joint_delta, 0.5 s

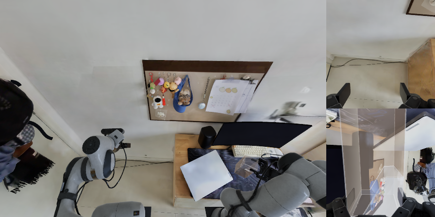R joints -59 34 -15 -118 55 66 17, 310 -559 175, 50 86 -1, -86 50 -2, 81. L joints 4 -63 7 -159 3 123 6, 346 363 388, 47 -1 -88, 2 -100 2, 89. Camera -63 75 1153, 70 1 -71, 0 -100 -2

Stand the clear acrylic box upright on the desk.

R493520505514497491509459
